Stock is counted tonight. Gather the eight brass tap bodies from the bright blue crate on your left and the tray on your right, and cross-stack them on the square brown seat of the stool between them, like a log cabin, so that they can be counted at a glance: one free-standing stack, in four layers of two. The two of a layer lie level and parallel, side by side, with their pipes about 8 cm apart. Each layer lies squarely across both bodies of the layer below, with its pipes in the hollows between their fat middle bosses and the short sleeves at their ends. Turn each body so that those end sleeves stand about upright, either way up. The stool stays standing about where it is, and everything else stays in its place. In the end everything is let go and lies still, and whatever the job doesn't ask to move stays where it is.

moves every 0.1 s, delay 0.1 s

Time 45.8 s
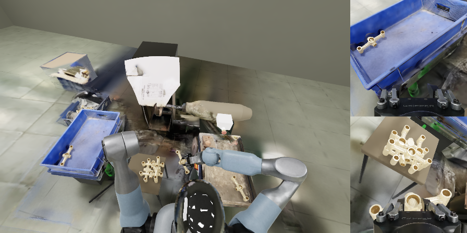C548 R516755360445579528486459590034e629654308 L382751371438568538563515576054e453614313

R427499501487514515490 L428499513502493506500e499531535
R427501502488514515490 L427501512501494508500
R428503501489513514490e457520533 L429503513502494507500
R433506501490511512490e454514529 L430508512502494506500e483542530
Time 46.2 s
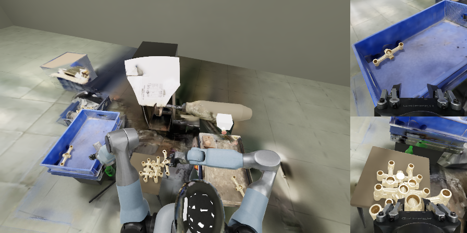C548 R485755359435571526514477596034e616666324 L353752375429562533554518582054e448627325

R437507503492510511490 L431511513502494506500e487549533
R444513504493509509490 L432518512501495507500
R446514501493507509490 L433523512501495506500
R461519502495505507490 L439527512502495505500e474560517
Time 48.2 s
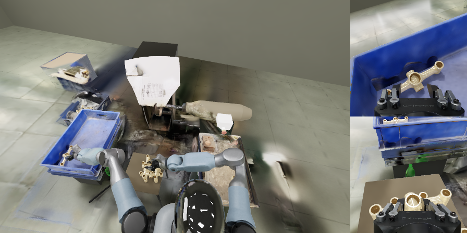C548 R450771360427562528534498594034e590688337 L291780386416549523537520591054e418686335

hold
R500509500 L493505504
R501516502499500501490 L485511507500499500500
R501520502 L480513507
R501518502 L480512509
R500510501 L483510509
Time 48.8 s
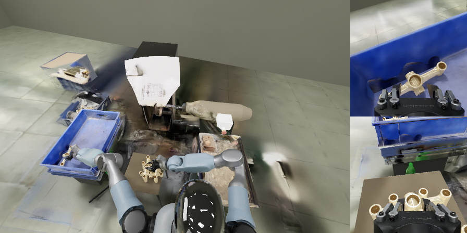C548 R450776360426562528534498594034e590691336 L285784388416550522535520591054e414695332

R500504499 L486508507
R500502499 L492504505
R500502499 L496501503
R500502499 L498501501500500500460
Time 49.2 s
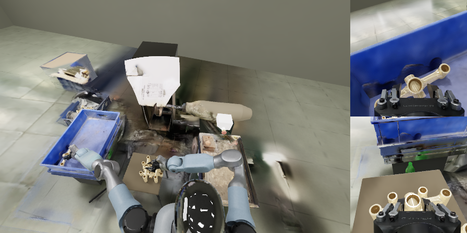C548 R450777361426562528534498594034e590692336 L281787390416549522536520591054e409705326

R500502499 L498501499500500500460
R500502499 L499500499500500500460
R500502499 L499500499500500500467
R500502499 L499500499500500500467
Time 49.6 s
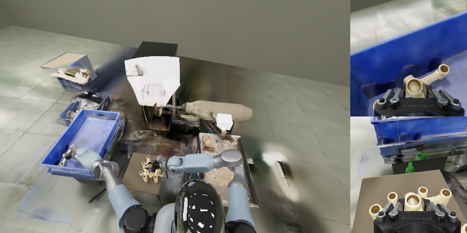C548 R450777361426562528534498594034e590692336 L281787391416549522536520591035e409705325

R500502498 L499500499500500500467
R501501499
R501501499
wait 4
R500501499500500500515 L503489501
R500501499500500500515 L505477503
R500501500500500500513 L507463507
R500500501500500500505 L507456508
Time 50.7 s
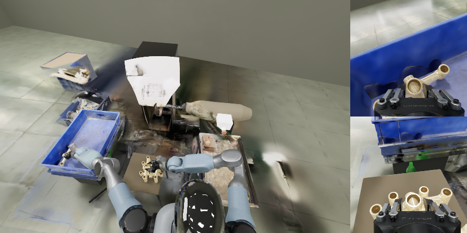C548 R450777360426562527534499594045e590692336 L282783390416550522536520591035e411698329

R506491500 L509451507
R512482499 L511448507
R521474498501500499506 L519443507510495495490
R527473495501500498506 L526440505518490490490
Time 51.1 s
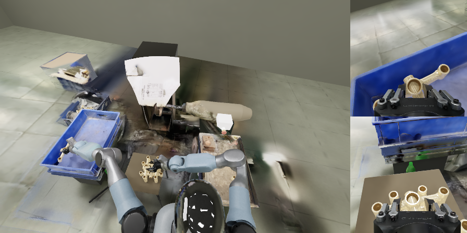C548 R454774359427562527534499594049e594689335 L287765393417551522535517592035e416678333

R541484496501501495500 L536446500523486487490
R551495497501501493500 L544454496525484485490
R556504499500502491500 L548469491525483483490
R555507499500502491500 L548478490525482483490
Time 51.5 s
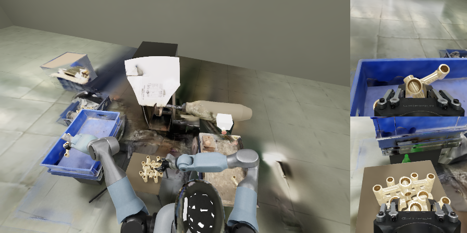C548 R472769359432568529536496593053e607680331 L303747392424560523514481597035e421650329

R558505500500503492500 L549487490524482482490e505453470
R564504501500505492500e530467477 L548489491523482482490e503459468
R568501502500506492500e531463473 L544489492522481483490
R572499501500506492500 L543489493522481483490
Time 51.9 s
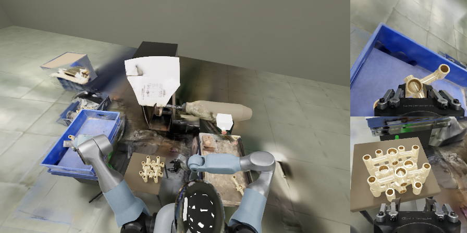C548 R501772359444576533541492591053e622670320 L324743386435572525473448581035e421630314

R573497500499508493500 L540491495520482483490
R572495498499509494500e533474459 L535493495517483484490
R571492497500510495500e530473455 L532493496516484485490
R572491497500510495500 L531493497516484486490
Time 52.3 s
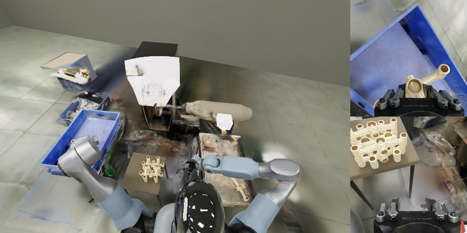C548 R528771359455581537551489586053e635662305 L337742382446579528444441558035e418623302

R571490493499511496500 L532493496516483485490
R570489492500513496500 L534494496516481483490
R569488489500514497500e526496436 L536494496516479481490
R568488487500514498500e523503431 L537494496516479481490
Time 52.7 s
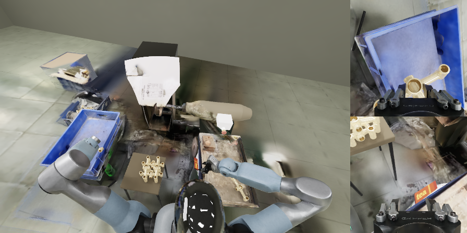C548 R558767356467584543564486575053e648660281 L350742379457585532418449525035e412620288

R569488484501516499500 L537494496515478481490
R567489481502518500500 L537494496514477480490
R563490476503519501500e496479429 L537494496514477480490
R568490472504522501500e476436440 L536494496513477481490
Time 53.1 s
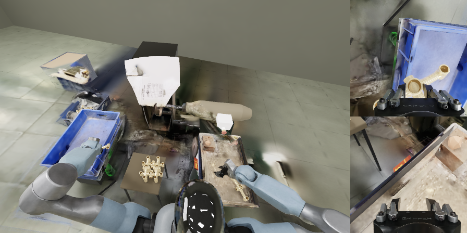C548 R584764350478584550579485560053e654661253 L366742375472588537404476484035e407621276

R578493461505528503500e460416441 L534495495511478481490
R588496451506534504500e451417440 L531495495510479482490
R585502442507539506500e450433446 L530495495509478482490
R574508438508539507500e458454459 L532496494508478481490
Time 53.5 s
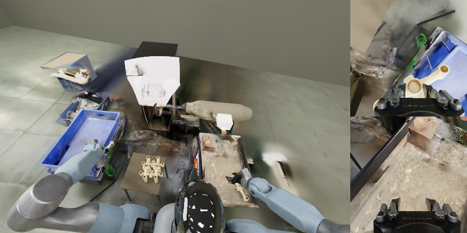C548 R607763339492580560594486531053e644640237 L380742371484589542414508450035e404622267

R548517443507532507500 L534496494507477480490e493507479
R529521453505527507500 L535496493507475480490e492508479
R516527474503518506500 L537496494506475479490
R511532492502511504500 L537497493505475479490
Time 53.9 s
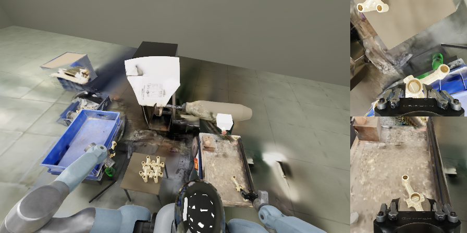C548 R625769320513573567599495487053e636631228 L395743367495589546444536425035e402624260

R507527503502505501500 L537497493504475479490
R505521506 L538498492503475479490
R503510505 L540499492502475479490
R503503503 L541500492501475479490
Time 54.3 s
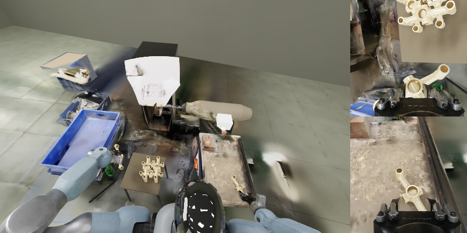C548 R627779321516572567598498480053e644641231 L411744363505587550491550414035e399628254

R503500501 L543502491500475478490
L543503492500476478490e484524488
L545505491498476479490e484525493
L547506491497476479490
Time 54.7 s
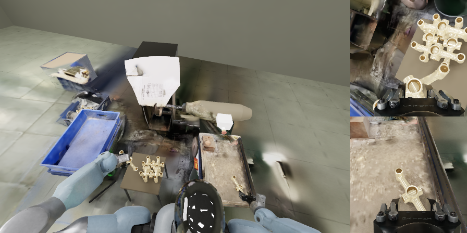C548 R628779321516572567598498480053e644642232 L429746359513585551541542419035e394636250

L550509490496477479490
L551512489496477479490e488520508
L549517488496480482490e491515516
L544522487495483485490
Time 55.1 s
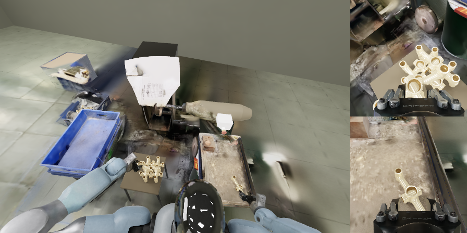C548 R628779321516572567598497480053e644642232 L449751354521583552577519439035e387646252

L535525490495488487490
L525526493497491490490e493515523
L511523498499495496490e497506520
L505521498
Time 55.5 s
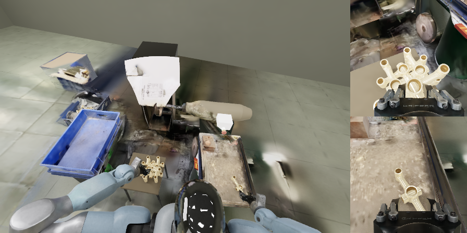C548 R628779321516572567598497480053e644642232 L462762351525582551588502453035e384654260

L502510501
L500501503
L499498503
L499498503
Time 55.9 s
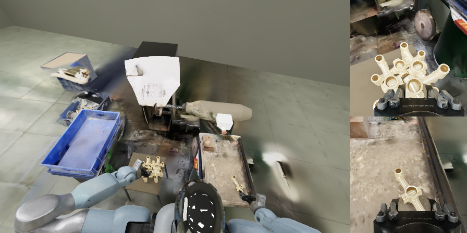C548 R628779321516572567598497480053e645642232 L463766350525583550588501453035e383657264

L500498503
L500498503
L500498502
L500498502
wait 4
R500506508 L502507502
R501513515 L504514504499499500490
R501516518 L503517501
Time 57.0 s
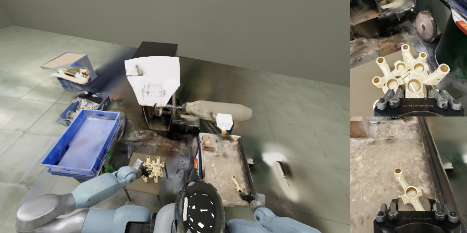C548 R628781323516572567598497480053e646645232 L463767352525582551589502454035e382658265

R503517517 L502515500e498508510
R503515515 L500509499e501498508
R503513512 L500504498
R502508507 L500502499
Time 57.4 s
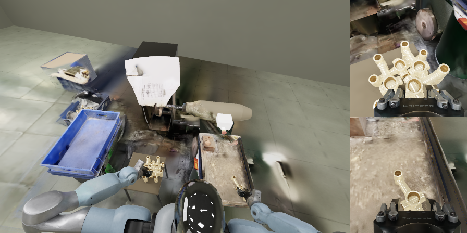C548 R629787330516572567598497480054e651654235 L464771352525583551589501454035e381662268

R501504503
R500501501500501500460 Le502495502
R500500501500501500460 Le502494502
R498500501500500501460
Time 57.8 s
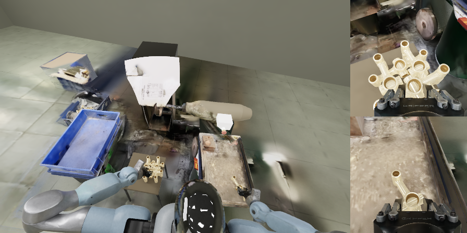C548 R630789331517572567598497479038e652657236 L464772352525583550589501454035e381662269

R499500500500500501467
R499500500500500500467
R499500500500500500467
hold
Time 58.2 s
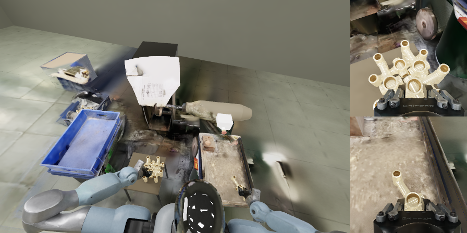C548 R629789331517572567598497479034e652657236 L464772352525583550589501454035e382661269

hold
hold
hold
R499487502 L500500499500500500515
R498474503 L500500499500500500515
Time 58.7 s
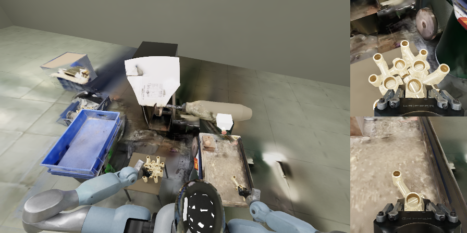C548 R629788331517573566598497479034e651656235 L464772352525583550589501454035e382661269

R494456513502498499490 L500500499500500500512
R488447519502497499490 Le503492503
R471452532503494500490 L498490496e509472499
R456460543503492500490e507512505 L495481492
